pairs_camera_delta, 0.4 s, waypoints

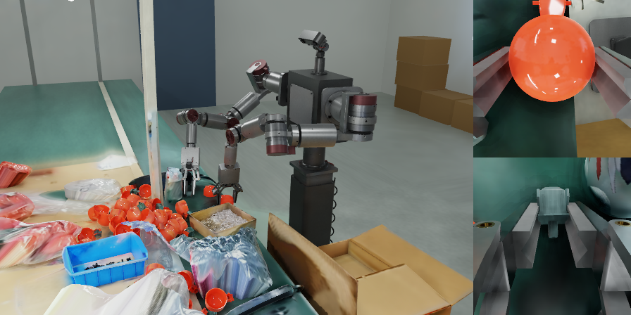R -214 154 2002, -2 100 -9, -100 -2 5, 21. L -44 192 1925, -8 79 61, 96 -10 25, 58. Camera 854, 0 -94 -34

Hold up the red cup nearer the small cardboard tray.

R: position x=+21 y=-24 z=-10 rotation rx=+0.4 ry=-6.1 rz=-2.6 grip=-14 | L: position x=-4 y=-26 z=-10 rotation rx=+0.7 ry=-0.6 rz=+0.4 grip=-16
